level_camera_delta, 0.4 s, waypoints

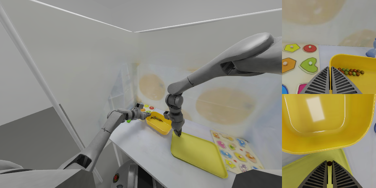R 298 568 403, 31 95 1, 71 -24 66, 10. L 87 538 604, 66 49 57, 71 -17 -68, 4. Base. Camera 592, 0 46 89, 100 0 0

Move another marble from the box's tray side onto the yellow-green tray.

R501501500500500500515 L500500500500500500496 B500500500
